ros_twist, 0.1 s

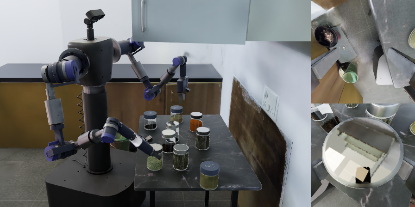R 500 -369 96, 44 54 -71, 77 -64 -1, 82. L 414 466 96, 1 -1 -100, -3 -100 1, 90. Camera 989 -1673 873, -33 88 -34, 94 35 0

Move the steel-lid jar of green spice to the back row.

right_twist: {linear: {x: 0.009, y: 0.007, z: 0.263}, angular: {x: 0.02, y: 0.05, z: -0.11}}
right_gripper: {position: 0.077}
left_twist: {linear: {x: 0.000, y: 0.000, z: 0.000}, angular: {x: 0.00, y: 0.00, z: 0.00}}
left_gripper: {position: 0.090}
